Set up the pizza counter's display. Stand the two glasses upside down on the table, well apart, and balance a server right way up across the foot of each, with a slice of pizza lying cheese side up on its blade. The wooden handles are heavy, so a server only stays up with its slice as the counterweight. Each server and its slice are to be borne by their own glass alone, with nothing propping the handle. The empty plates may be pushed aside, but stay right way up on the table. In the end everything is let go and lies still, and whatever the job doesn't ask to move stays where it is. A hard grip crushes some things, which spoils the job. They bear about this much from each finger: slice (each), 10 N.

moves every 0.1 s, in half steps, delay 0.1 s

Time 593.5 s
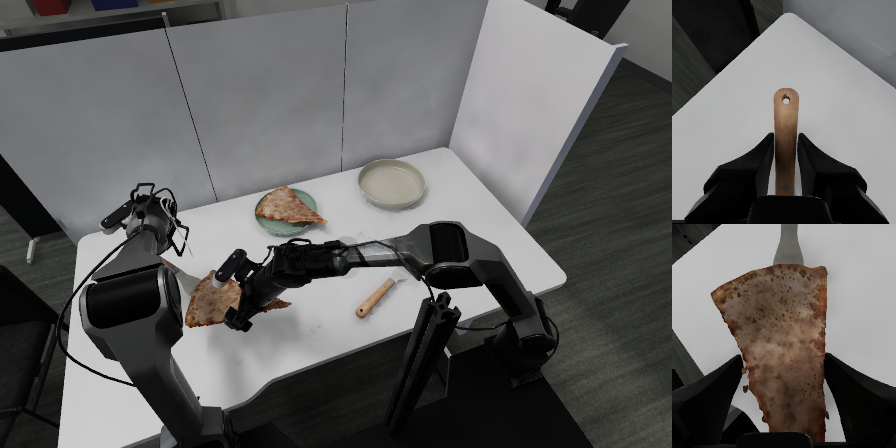C548 R443679350443581514536509593089 L392670381459589523548499588023

R500502500500500500508
R504502501
R506502499
R506502499
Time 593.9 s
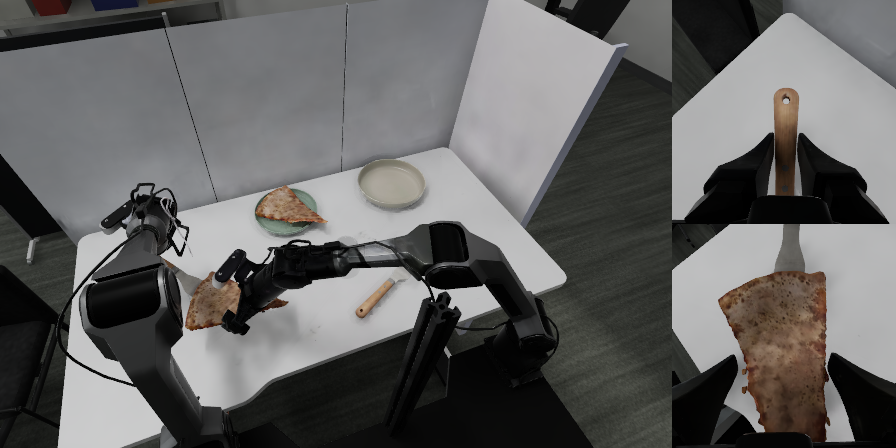C548 R442679350442580514535510593099 L392670381459589523548499588023

R504502501
hold
hold
hold
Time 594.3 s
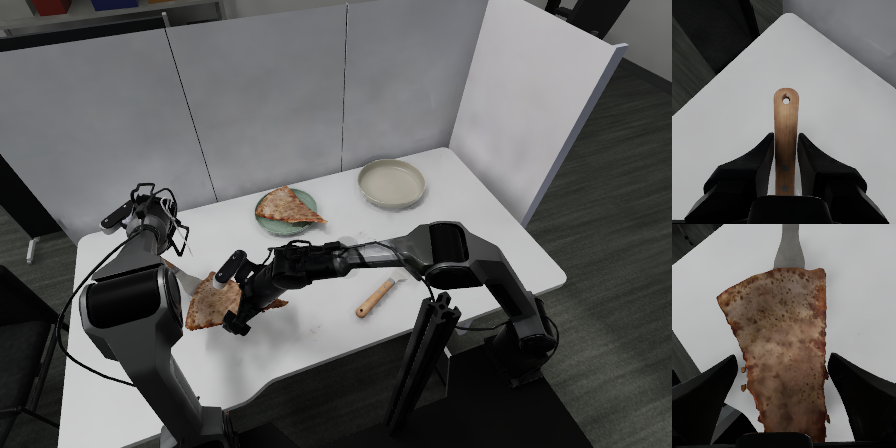C548 R443680350443581514536509593099 L392670381459589523548499588023

hold
hold
R510476500
R523454499
R528444505 L498500499500500500514
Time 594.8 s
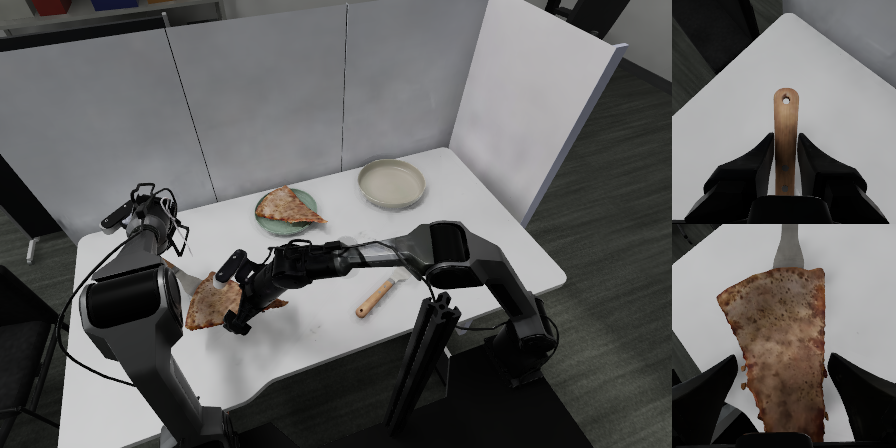C548 R443678350443581514536509593099 L392670381459589523548499588023

R527446511500502500500 L498500499500500500507
R517466536500506500500 L498500499500500500532
R509482557498510499500 L499498502500500500527
R500494582499512502500 L499500502500500500517
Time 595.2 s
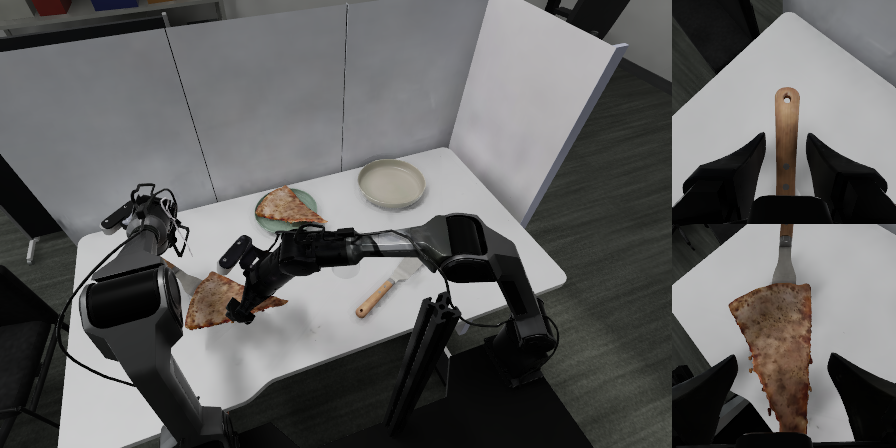C548 R446669352442580515537509592099 L393670381460589523548499588050

R495498593499512502500 L497498501
R494508588499512502500
R495518586498512499500 L507484497
R495520586498512499500 L516468494500502500500
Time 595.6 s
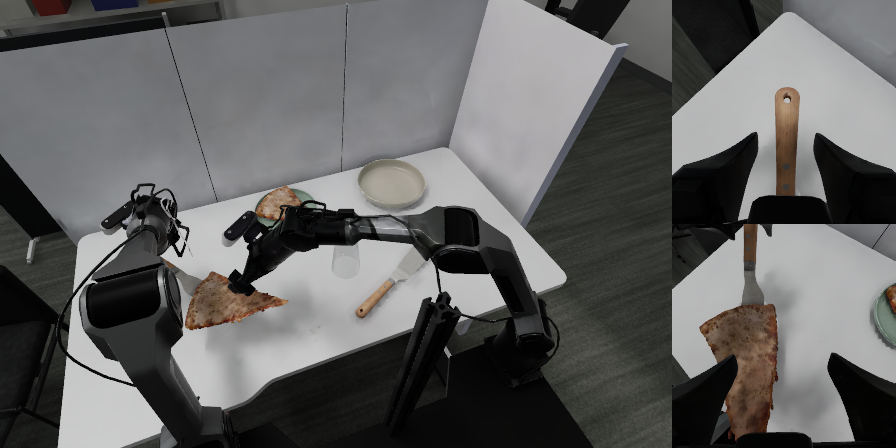C548 R446667367442579520544510589099 L393670381460589523548499588059

R497520590498512499500 L524456490
R499516562498508499500 L522458493
R503516563500506500500 L530458491501506498500
R504516568499508502500 L540458491501510498500
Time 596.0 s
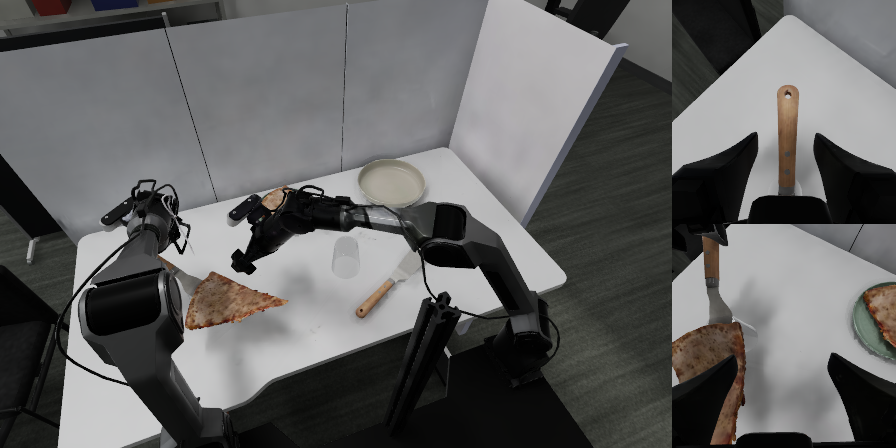C548 R445669380444579524550510586099 L395666379459589522548500588059

R504518580499510502500 L548454489501512498500
R502514564499508502500 L537466492501508498500
R505514567499508502500 L545474487499514497500
R508516571499508502500 L557478483498518496500
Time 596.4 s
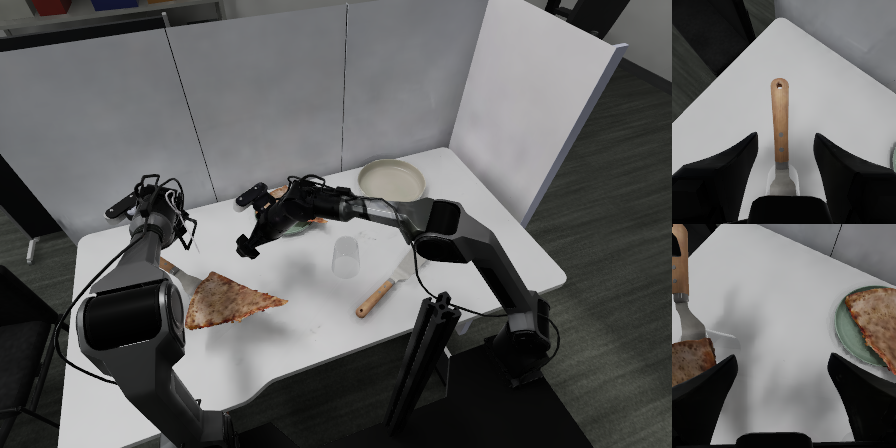C548 R446670391444578527554510584099 L400661379461588525552499585059

R511518580499508502500 L571478481498524496500
R509516562500506500500 L553484483498518496500
R515518563500508500500 L556490482497520498500
R516520569500508500500 L562492480497526498500
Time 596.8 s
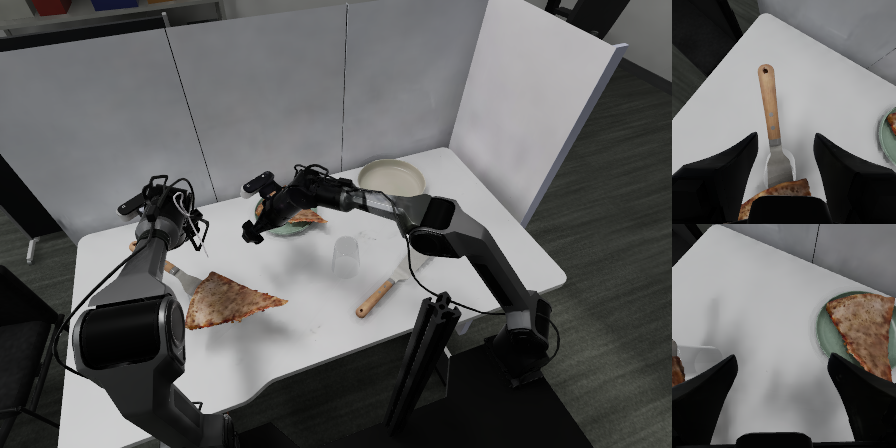C548 R448672403445578530558510581099 L409657377465589529561498579059

R519520578499510502500 L575492476497530498500
R524526589499510502500 L576496481498534496500
R528532590498512499500 L576500489498534496500
R527536584498510499500 L575502493499534497500
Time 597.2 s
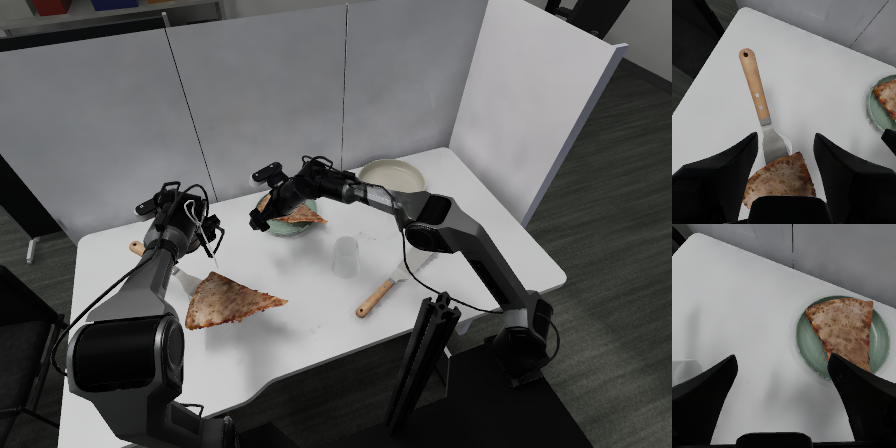C548 R451674415446577533562511578099 L420657374470590533573499569059

R530542576498510499500 L574506505499534497500
R531548572498508499500 L573510514501536498500
R531550572499508502500 L570514518499536497500
R529552571499508502500 L572520522499536497500
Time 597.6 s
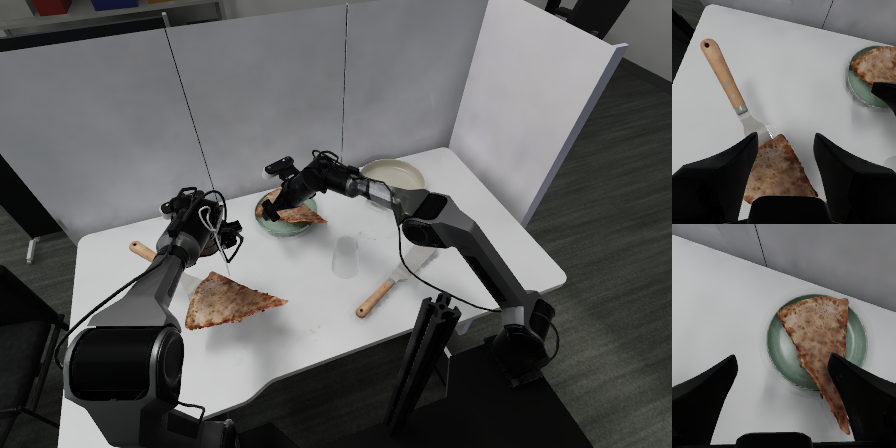C548 R456681427449579535567510574099 L431658375477590537584499554059

R529554571501510503500 L572524525499534497500
R532556570501510503500 L574530526499534497500
R521538548501506503500 L552522516498524499500
R508520527 L558524515498526499500
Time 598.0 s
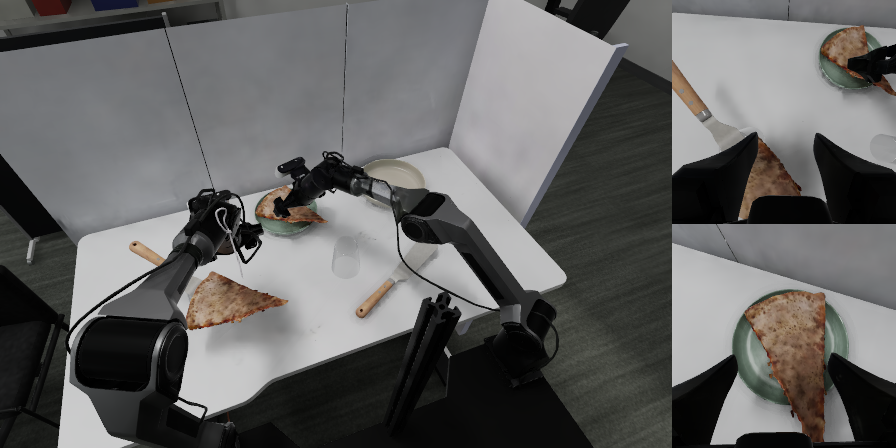C548 R462689438452579537571510570099 L442661379485590541592498539059

R499506512 L568526517498530499500
R492500504 L572528518499532497500
R493500503 L579530515498534496500
R495502504 L583530513499536497500
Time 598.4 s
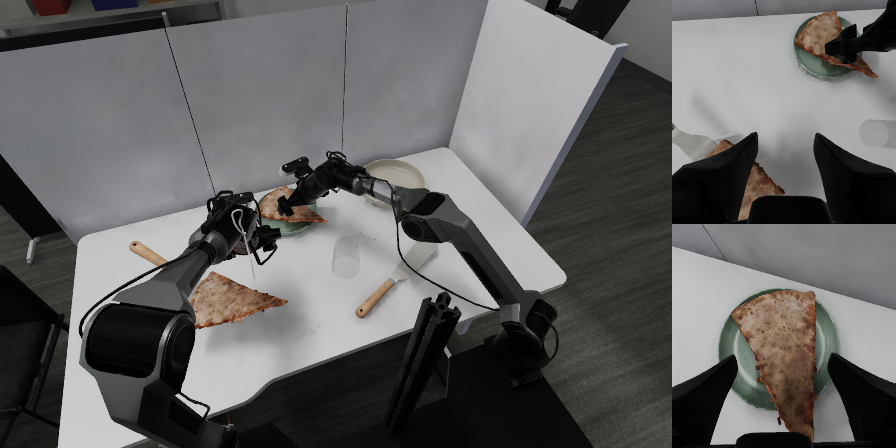C548 R463691440452579538571510569099 L450664381490590542596498526059

R496502502 L579528512499534497500
R499502502 L583528510501534498500
L585530507501536498500
L581528505501534498500
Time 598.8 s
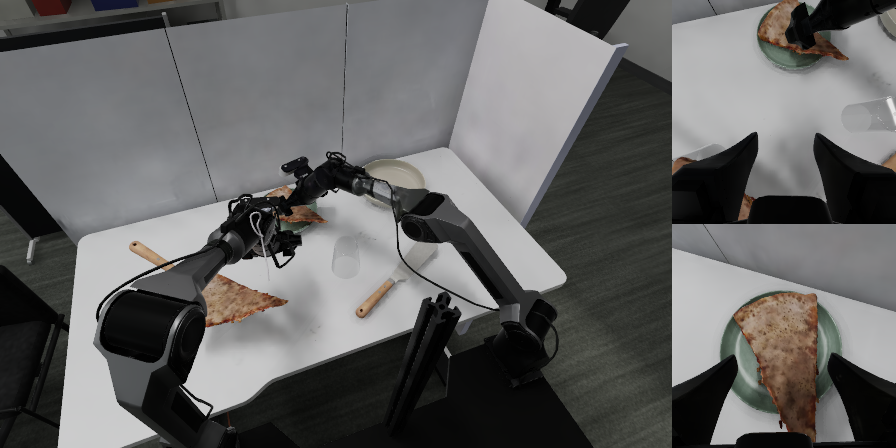C548 R462690440451578538571511570099 L463669383500590543600497506059

L584530501501534498500
L587532496501534498500
L585530495501534498500
L586530491501534498500
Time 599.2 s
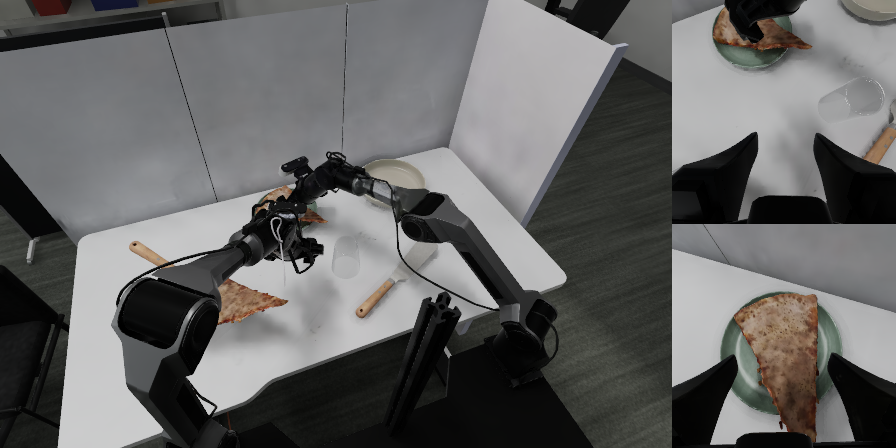C548 R462691440450578538571511570099 L476674384508590543599497487059

L587530489501534498500
L586528488501534498500
L585530485502534497500
L587528482504534498500
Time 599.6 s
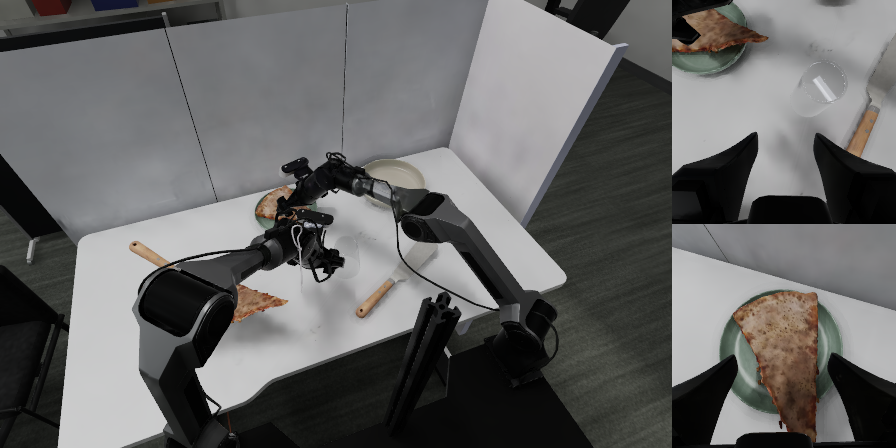C548 R463691440451578538571511570099 L488679382515590541596497472059

L587526482505534496500
L586526476504534498500
L586528474504532498500
L581526473504530498500
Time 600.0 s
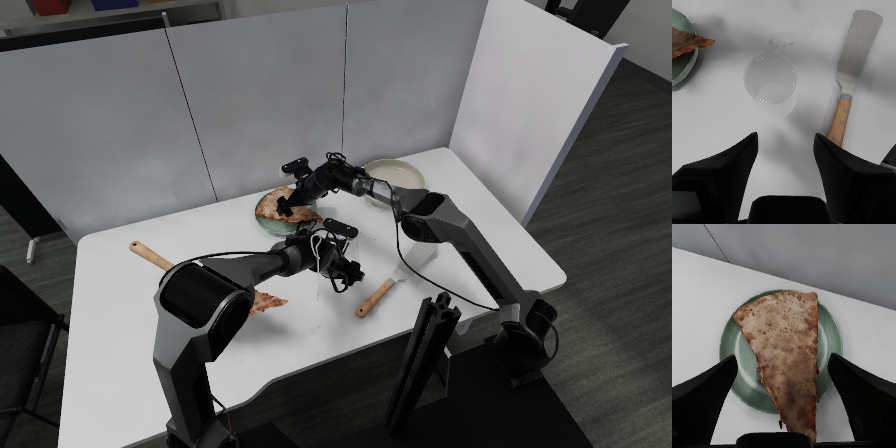C548 R463691440451578538571511570099 L501684378523589539589497454059

L561516481504522498500
L550512483504520498500
L546508486505516496500
L545508484505516496500
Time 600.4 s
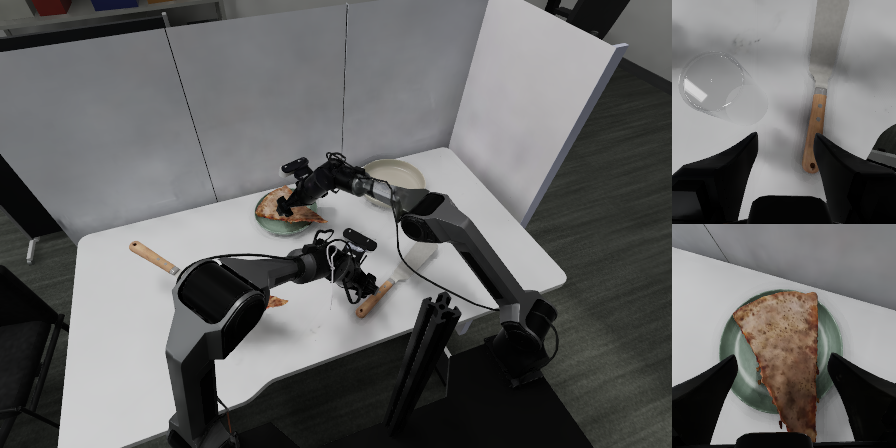C548 R463691440451578538571511570099 L511688374528589536581498441059

L541508487504514498500
L532508488502512497500
L527506489501510498500
L526504491502508497500
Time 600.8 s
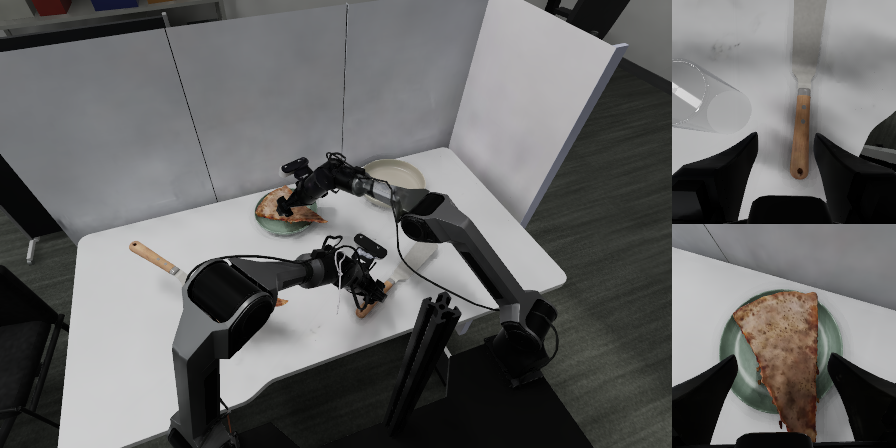C548 R463691440451578538571511570099 L516690372531588535577499436059

L524504490501508498500
L526502491502508497500
L523502491501508498500
L518500495
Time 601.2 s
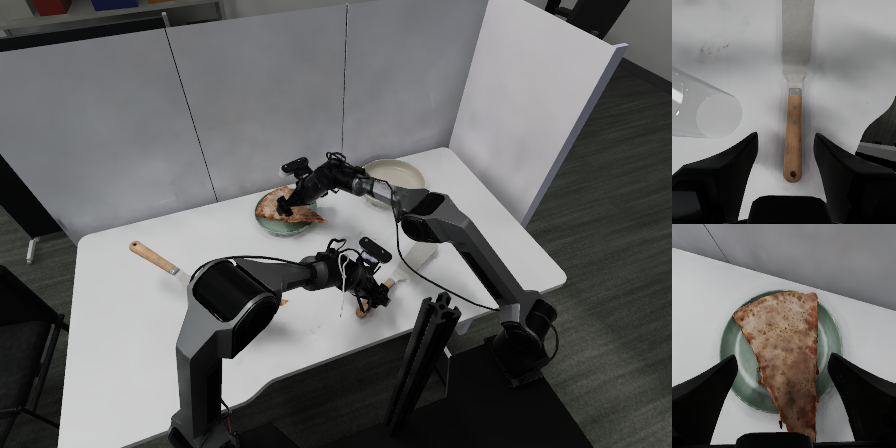C548 R463691440451578538571511570099 L518691370532588534574499433059

L514498497
L512496501
L512494501
L512494501
L512494501
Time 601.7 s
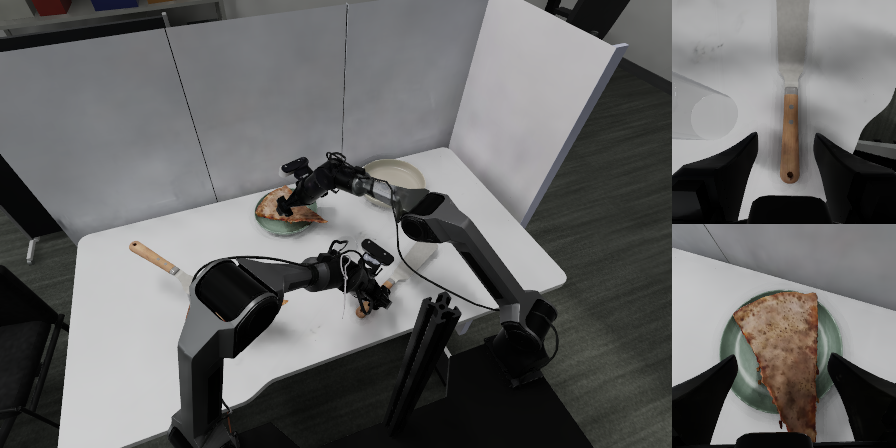C548 R463691440451578538571511570099 L519692370533588533573499432059

L509494501
L504496501
hold
hold
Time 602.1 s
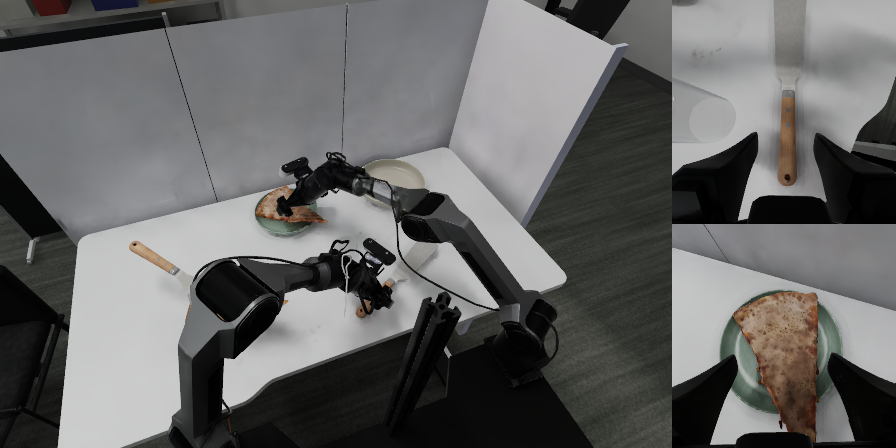C548 R463691440451578538571511570099 L520691370534588534573498431059

hold
R502512501502500497500 L503518499500500500495
R503524502505500496500 L506534499502500501495
R503522502505500496500 L504532498502500501494
R502528501505500496500 L498532496500500500494
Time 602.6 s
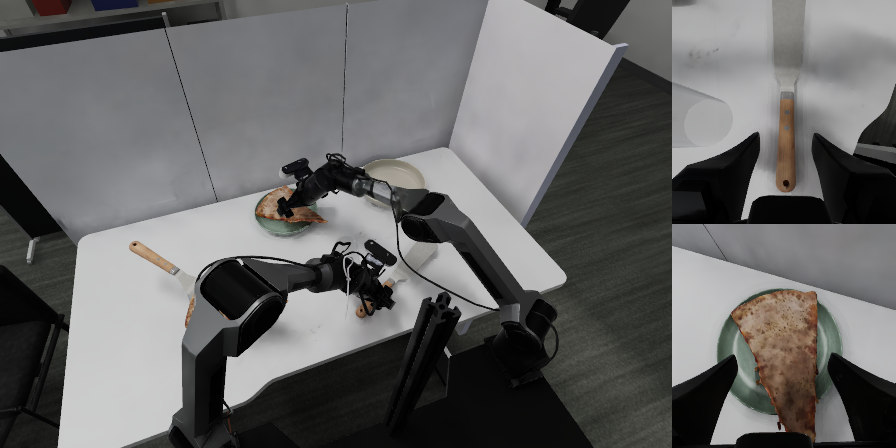C548 R463692440451578538571510570099 L522693370535587534572498431054

R497530498 L493532495499500502494
R495528497502500497500 L492530494498500503494
R495532497 L492530494498500503494
R498534496 L492528494498500503495
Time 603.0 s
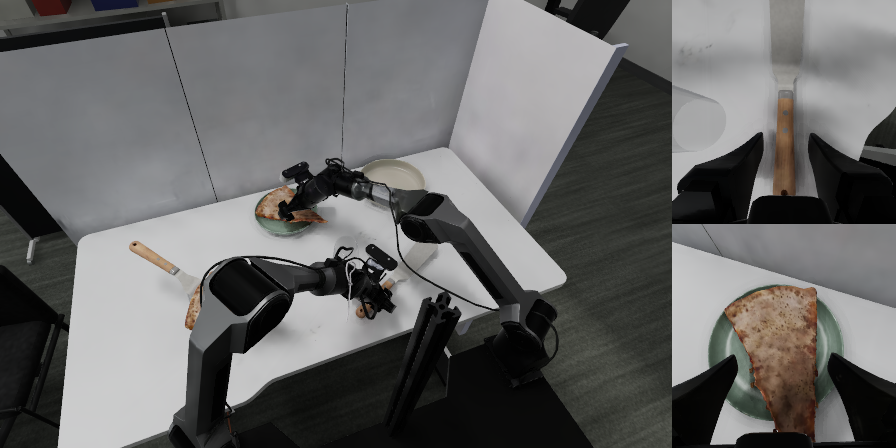C548 R463695440452578540571508570099 L522697370535587535572499431046

R497532498 L492528494
R497524498 L490522493
R498526496 L490516493
R498528496 L490510493
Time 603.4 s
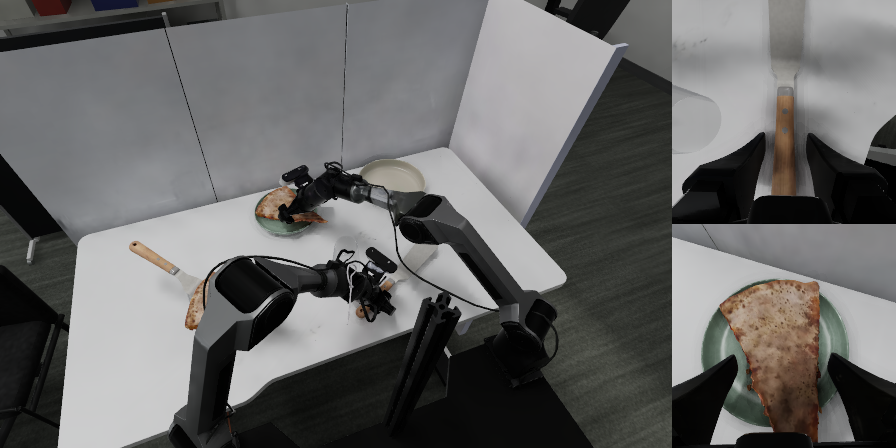C548 R463698441452578540571508570099 L523699370535587535572499431043

R498532496 L490510493
R499528497 L490510493
R501524496 L490510493
R501518496 L491508496
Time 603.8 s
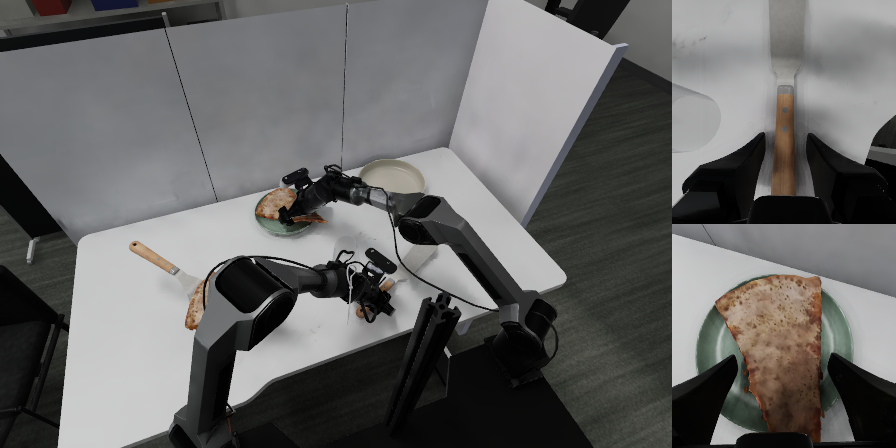C548 R463700441452578540571508570099 L522700370535587535572498431043

R499514497 L494506498
R499512497 L496502499
R499512497
R499510497
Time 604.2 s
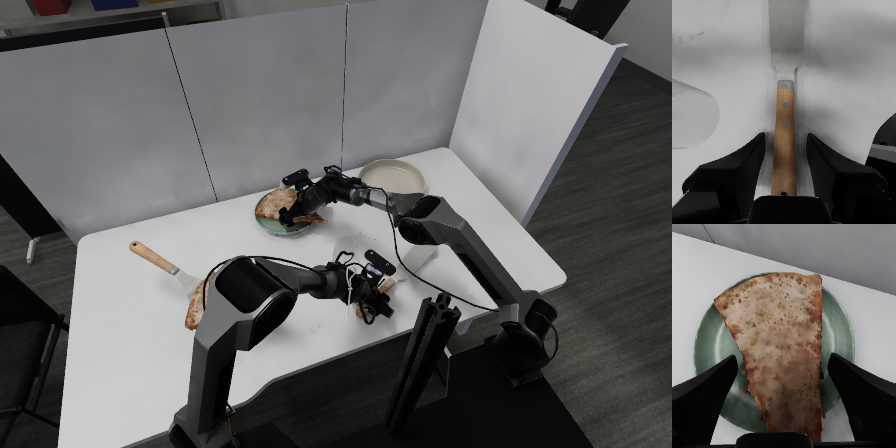C548 R463701440452578540571507570099 L522701369534588534572499431043

R499510497
R501508498
R503506499
R503506499
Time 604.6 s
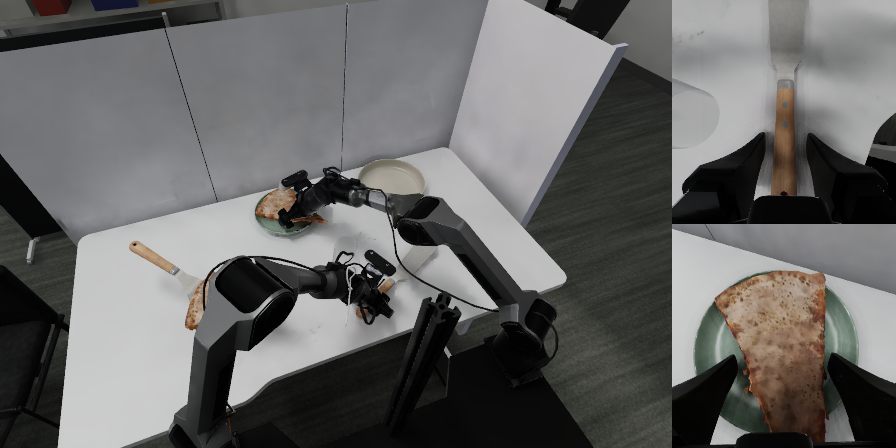C548 R462701440452578540571507570099 L521701369534588534572499431043

R502506501
R502506501
R503504499
R503504499
R503504499
R504504498
R504502498
R501502498
R501502498
R502502497
R503502499
R503502499
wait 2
R501502498501498498495 L500500500500500500495
R501502498501498498495 L500500500500500500495
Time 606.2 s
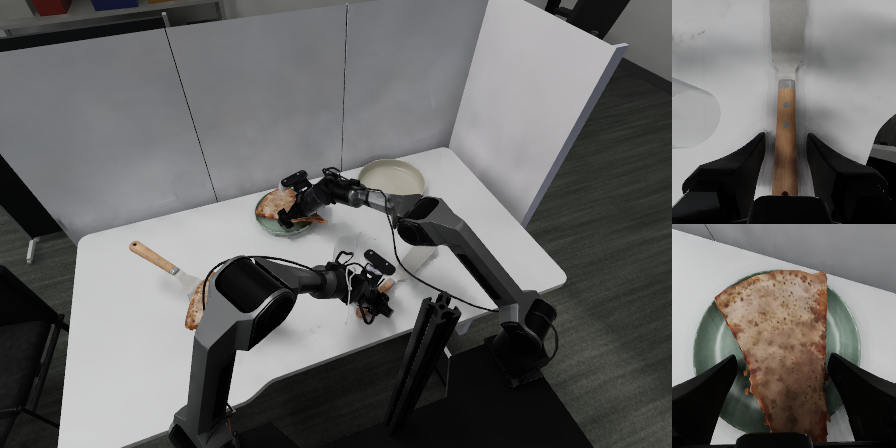C548 R462701440452578540571507570099 L521701369534588534572499431042

R501500498501500498494 L500500500500500500494
R500500500500500500494 L500500500500500500494
R500498500500500500494 L500500500500500500494
R500498500499500502494 L500500500500500500494
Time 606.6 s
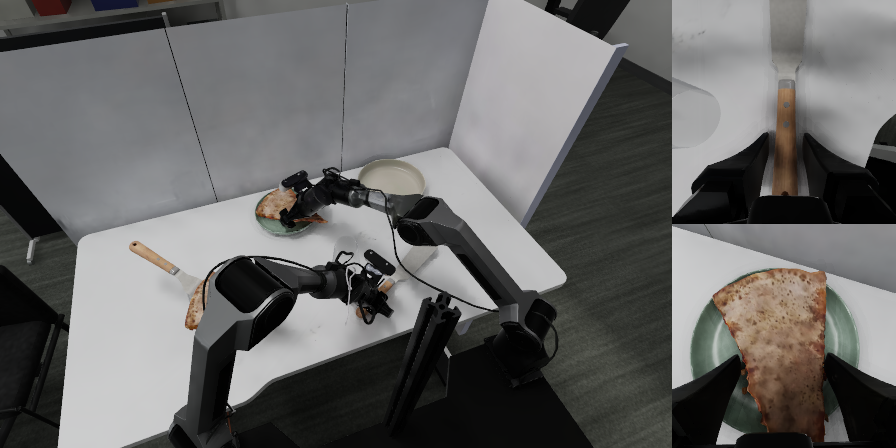C548 R463702440453578541571506571091 L521701369534588534572499431034

R498498499500500500494 L500500500500500500494
R498498499500500500494 L500500500500500500494
R498498499499500502494 L500500500500500500494
R498498499499500502495 L500500500500500500494
